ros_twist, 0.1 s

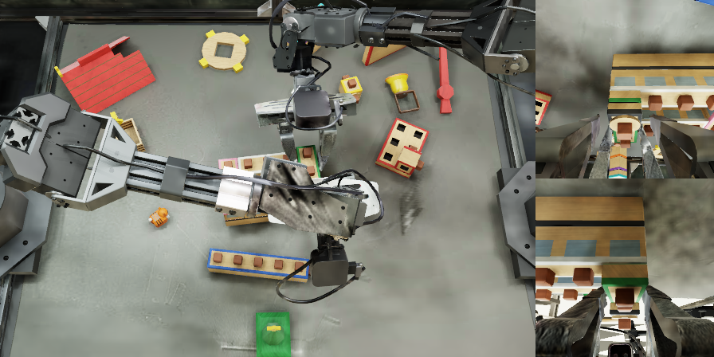R 72 -51 81, -70 -10 -71, 13 -99 0, 31. L 27 -57 95, 46 5 -89, -12 99 0, 47. Camera -267 12 839, 38 0 -92, 1 -100 0

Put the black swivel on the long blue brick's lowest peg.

right_twist: {linear: {x: -0.004, y: -0.004, z: -0.004}, angular: {x: 0.00, y: 0.00, z: 0.00}}
right_gripper: {position: 0.000}
left_twist: {linear: {x: 0.000, y: 0.000, z: 0.000}, angular: {x: 0.00, y: 0.00, z: 0.00}}
left_gripper: {position: 0.003}
